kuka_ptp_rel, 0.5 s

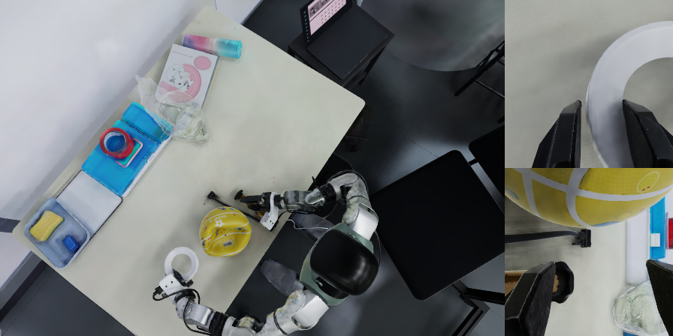R joints -27 -41 49 -27 -38 31 20, 306 -23 101, 74 52 -42, 48 3 88, 58. L joints -37 60 -24 42 -42 20 -34, 380 314 71, 74 -19 -64, -29 -96 -5, 24. Camera 194 104 1284, 14 -20 -97, -82 -58 0

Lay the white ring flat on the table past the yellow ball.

R: PTP_REL {A1 0.04, A2 0.25, A3 0.13, A4 -0.32, A5 -0.79, A6 0.63, A7 0.60}
R: GRIP(58.7)
L: PTP_REL {A1 7.60, A2 -3.91, A3 0.60, A4 -10.32, A5 -1.48, A6 1.52, A7 10.67}
L: GRIP(9.3)
